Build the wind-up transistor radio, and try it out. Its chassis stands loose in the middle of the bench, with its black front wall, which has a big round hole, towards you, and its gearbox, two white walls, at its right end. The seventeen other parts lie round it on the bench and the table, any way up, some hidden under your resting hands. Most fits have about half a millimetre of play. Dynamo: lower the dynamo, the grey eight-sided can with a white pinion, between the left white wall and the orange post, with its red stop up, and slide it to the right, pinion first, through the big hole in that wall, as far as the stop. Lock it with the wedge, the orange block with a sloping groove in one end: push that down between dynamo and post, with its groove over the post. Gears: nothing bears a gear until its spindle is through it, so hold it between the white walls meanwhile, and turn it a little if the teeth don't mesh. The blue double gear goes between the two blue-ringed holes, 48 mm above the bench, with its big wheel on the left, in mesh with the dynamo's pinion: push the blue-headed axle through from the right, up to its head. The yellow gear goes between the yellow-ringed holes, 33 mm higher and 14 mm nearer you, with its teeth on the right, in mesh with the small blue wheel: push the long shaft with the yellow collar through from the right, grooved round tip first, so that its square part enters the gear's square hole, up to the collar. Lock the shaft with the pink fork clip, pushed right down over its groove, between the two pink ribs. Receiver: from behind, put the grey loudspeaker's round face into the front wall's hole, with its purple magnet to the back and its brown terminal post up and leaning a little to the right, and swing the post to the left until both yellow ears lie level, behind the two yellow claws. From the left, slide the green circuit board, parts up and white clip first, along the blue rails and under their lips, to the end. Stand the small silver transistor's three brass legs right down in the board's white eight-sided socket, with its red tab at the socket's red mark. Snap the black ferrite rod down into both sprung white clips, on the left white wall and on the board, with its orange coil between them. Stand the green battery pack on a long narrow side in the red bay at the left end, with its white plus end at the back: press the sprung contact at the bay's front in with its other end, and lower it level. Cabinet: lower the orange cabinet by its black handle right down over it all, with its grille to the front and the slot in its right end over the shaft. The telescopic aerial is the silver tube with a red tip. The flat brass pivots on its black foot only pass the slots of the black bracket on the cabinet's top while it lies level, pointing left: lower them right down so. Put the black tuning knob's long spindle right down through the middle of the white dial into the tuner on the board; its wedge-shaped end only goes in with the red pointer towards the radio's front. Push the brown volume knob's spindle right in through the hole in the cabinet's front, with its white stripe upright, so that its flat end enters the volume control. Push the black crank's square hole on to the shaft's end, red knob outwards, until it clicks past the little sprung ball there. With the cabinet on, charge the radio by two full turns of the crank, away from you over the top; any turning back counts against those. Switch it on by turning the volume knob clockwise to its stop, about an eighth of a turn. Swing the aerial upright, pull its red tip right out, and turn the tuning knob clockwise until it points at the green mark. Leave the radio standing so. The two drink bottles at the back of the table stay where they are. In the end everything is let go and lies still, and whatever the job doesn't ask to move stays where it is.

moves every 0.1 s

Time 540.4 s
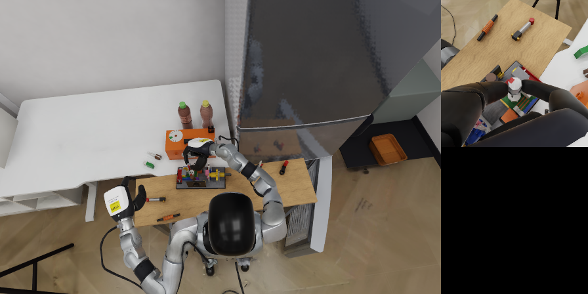C562 R467744354449573454432499573016e543715321 L419725324526552581443440557027e456716236

hold
hold
hold
L500498500503499507500
L501497501507498514500
L501499501506498512500
